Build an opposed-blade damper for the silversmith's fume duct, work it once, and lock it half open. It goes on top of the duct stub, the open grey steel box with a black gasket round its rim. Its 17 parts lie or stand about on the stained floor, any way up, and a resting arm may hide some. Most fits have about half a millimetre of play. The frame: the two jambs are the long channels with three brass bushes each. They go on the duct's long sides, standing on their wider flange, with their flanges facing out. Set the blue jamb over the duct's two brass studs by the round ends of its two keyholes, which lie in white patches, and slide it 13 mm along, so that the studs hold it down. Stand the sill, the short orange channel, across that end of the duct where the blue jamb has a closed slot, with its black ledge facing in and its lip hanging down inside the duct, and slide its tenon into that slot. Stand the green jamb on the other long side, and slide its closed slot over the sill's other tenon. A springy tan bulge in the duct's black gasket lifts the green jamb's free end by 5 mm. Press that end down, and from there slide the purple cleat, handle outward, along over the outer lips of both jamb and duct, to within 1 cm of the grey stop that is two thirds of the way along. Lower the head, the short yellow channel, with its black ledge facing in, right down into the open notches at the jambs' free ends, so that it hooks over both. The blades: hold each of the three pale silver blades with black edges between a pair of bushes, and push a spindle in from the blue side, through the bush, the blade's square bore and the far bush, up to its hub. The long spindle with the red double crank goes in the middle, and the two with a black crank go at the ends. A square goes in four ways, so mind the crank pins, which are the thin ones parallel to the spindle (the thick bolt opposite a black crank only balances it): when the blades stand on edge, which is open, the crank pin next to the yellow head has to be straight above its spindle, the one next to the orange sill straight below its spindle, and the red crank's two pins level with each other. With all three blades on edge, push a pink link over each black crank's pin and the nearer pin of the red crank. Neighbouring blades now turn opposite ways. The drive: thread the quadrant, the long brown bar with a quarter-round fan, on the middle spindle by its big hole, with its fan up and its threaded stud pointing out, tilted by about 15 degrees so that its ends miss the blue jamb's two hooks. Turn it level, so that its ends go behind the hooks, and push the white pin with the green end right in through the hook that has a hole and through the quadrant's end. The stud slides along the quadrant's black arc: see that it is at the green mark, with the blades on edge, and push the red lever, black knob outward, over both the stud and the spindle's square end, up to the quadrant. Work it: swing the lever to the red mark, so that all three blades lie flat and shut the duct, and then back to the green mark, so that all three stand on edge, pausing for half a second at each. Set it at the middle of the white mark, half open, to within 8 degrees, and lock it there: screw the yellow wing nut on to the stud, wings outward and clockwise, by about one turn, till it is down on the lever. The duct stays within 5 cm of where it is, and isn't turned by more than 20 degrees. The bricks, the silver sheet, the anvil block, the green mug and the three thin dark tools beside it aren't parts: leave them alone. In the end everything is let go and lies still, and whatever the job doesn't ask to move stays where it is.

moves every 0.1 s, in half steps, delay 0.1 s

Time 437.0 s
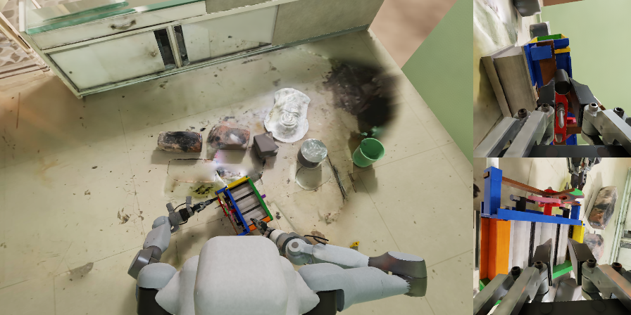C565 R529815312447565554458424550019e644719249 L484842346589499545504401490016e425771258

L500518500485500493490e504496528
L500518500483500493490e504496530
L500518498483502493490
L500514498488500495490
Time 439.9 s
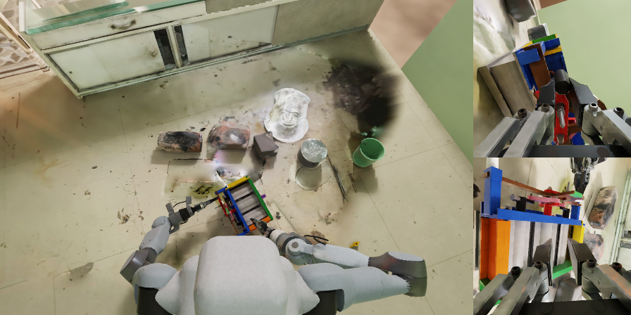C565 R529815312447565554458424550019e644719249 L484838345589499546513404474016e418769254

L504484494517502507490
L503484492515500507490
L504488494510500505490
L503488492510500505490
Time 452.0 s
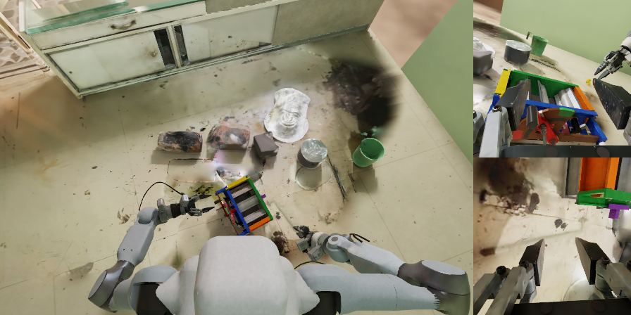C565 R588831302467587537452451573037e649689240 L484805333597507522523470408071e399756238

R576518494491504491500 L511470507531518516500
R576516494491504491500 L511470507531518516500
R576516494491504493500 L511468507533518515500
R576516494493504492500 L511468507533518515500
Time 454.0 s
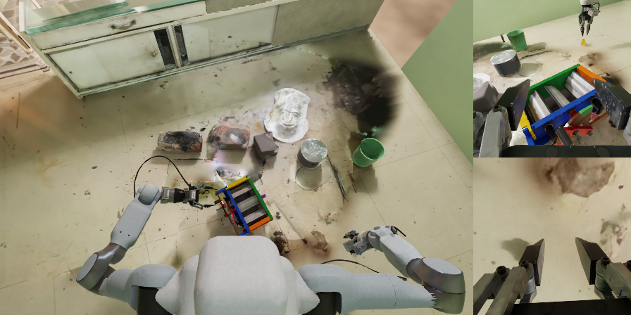C565 R656849290493599509454489588037e649695242 L489795334597526502497517402071e391748251

R556512496494504494500 Le490488503
R548510498496502494500 Le490488503
R544508499496502494500
R540506497496502494500
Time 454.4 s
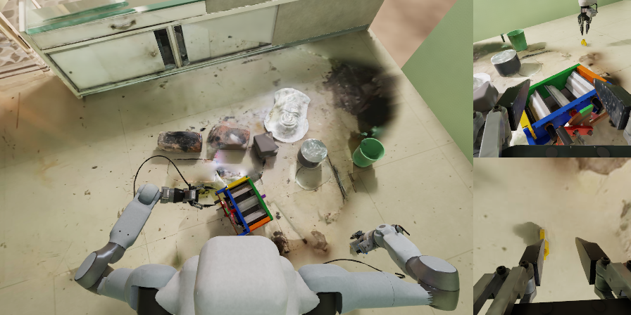C565 R665851288497600504455495589037e649698243 L489795334597526502497518402071e390747251

R534506499
R520504500
R518504501498502498500
R516504499
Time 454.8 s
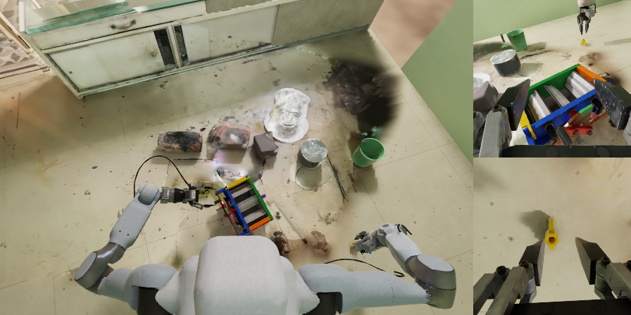C565 R670853288499600503456497590037e649700244 L489795334597526502497517402071e390747251

R514502501
R514502501500500498500
R512504501
R510502501498502498500
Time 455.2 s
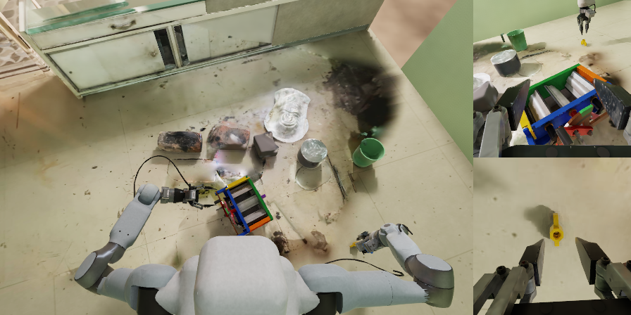C565 R672853287499600502456498590037e648701245 L489795334597526502497518402071e390747252

R512500501
R512502503
R510502501
R506500504
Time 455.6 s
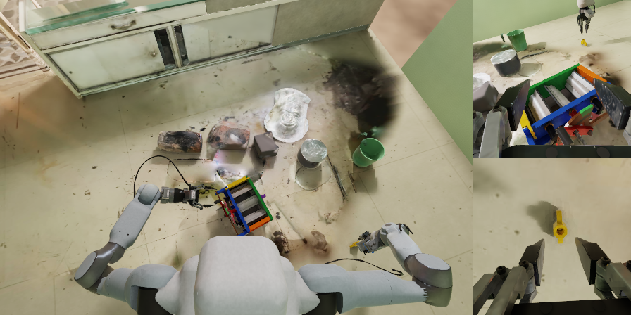C565 R675854287500600501457499590037e648702245 L489795334597526502497518402071e390747252

hold
hold
hold
R500514504
R498528504
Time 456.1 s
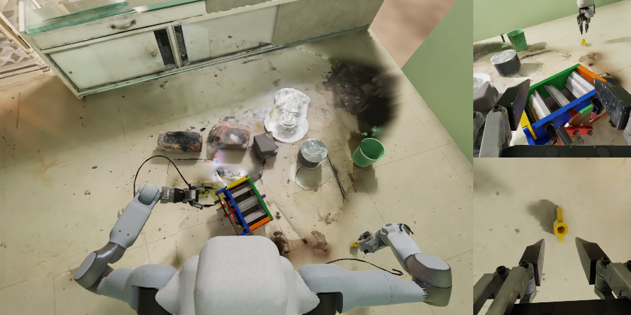C565 R675854287500600501457499590037e648704246 L489795334597526502497518402071e390747252

R498534502
R502532498
R504528494
R502524494
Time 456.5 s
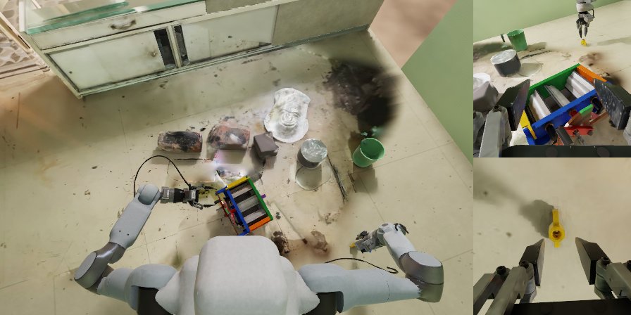C565 R674861289500600502457498590037e647709247 L489795334597526502497518402071e390747252

R504514494
R504512494
R504514494
R500514494
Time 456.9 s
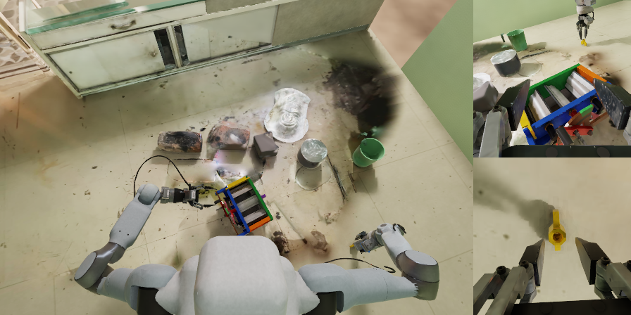C565 R675863289500600502457499590037e646711248 L489795334597526502497518402071e390747252

R500512494
R502512496
R502516494
R502516494
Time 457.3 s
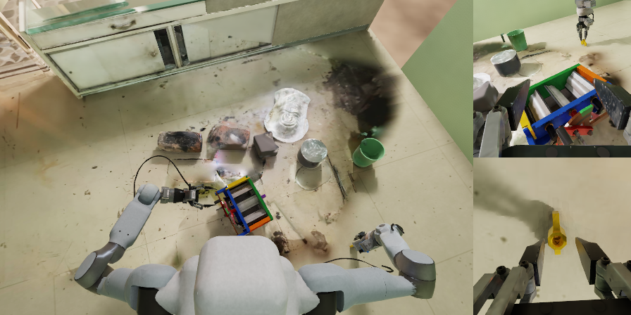C565 R674866289500600502457499590037e646714249 L489795334597526502497518402071e390747252

R502510494
R502504494
R502500494
R502500494
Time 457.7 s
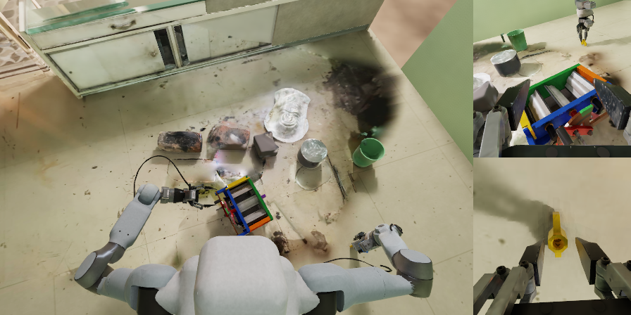C565 R674867289500600501457499590037e645715249 L489795334597526502497518402071e390747252

hold
hold
R500500498500500498471
R500500500500500498471
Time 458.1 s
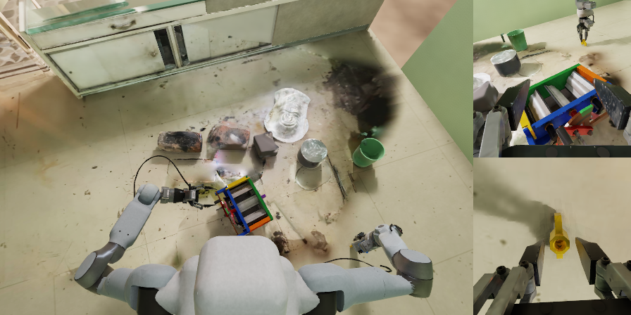C565 R675867288500600501457499590028e645715249 L489795334597526502497518402071e390747252

R500500498500500500480
R500500500500500500488
R502500500500500500488
R502500500500500500488
